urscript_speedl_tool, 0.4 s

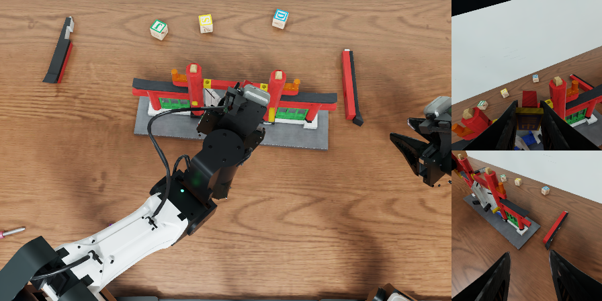R 318 667 273, -55 50 68, 78 -1 63, 44. L 40 653 338, 29 16 94, 91 25 -32, 27. Camera 885, 1 94 33, 100 -1 0

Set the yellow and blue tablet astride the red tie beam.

speedl(in_tool([0.000, 0.000, 0.000, 0.00, 0.00, 0.00]), a=5) # right
rq_move(133) # right
speedl(in_tool([-0.007, -0.025, 0.034, 0.27, 0.11, -0.35]), a=5) # left
rq_move(214) # left
